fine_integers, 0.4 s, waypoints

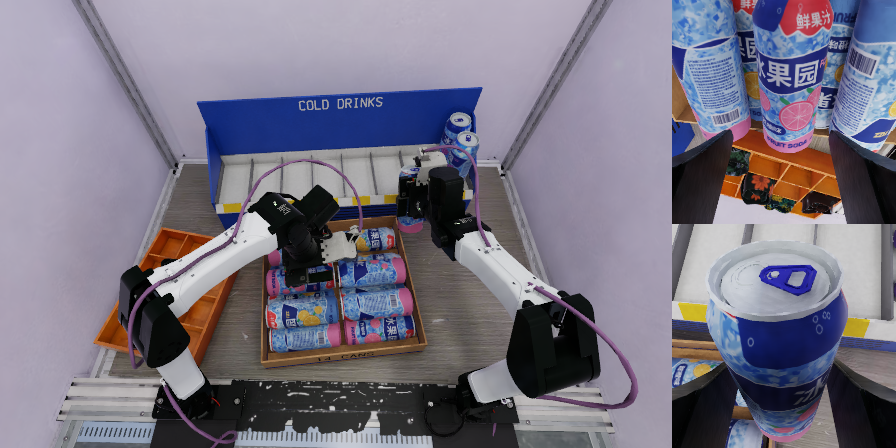R 447 -194 204, 88 19 -44, 19 -98 -4, 65. L 267 81 173, 15 -15 -98, -98 -13 -13, 77. Camera -95 -21 892, 56 2 -83, 1 -100 -2
44715,-19351,20415,-25459,-2178,-15887,6453,26745,8114,17309,23296,-20637,3395,7732

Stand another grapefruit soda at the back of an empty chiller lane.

45444,-19339,23911,-24329,-2839,-17440,2351,26829,8082,17286,23354,-20604,3408,7674
